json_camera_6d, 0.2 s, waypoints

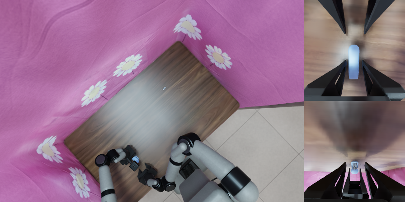R -54 409 1148, -39 -30 87, -68 73 -5, 49. L -119 346 1153, 36 39 84, -68 73 -5, 41. Camera 1205, 0 -7 -100
{"right": {"position": [-0.054, 0.409, 1.148], "rotation": [0.623, 0.611, 0.490, -0.681, 0.731, -0.046], "gripper": 0.049}, "left": {"position": [-0.119, 0.346, 1.153], "rotation": [0.641, 0.552, -0.534, -0.676, 0.735, -0.053], "gripper": 0.041}}

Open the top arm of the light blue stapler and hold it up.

{"right": {"position": [-0.055, 0.409, 1.147], "rotation": [0.622, 0.613, 0.487, -0.682, 0.730, -0.048], "gripper": 0.050}, "left": {"position": [-0.119, 0.346, 1.152], "rotation": [0.641, 0.560, -0.526, -0.678, 0.734, -0.045], "gripper": 0.043}}
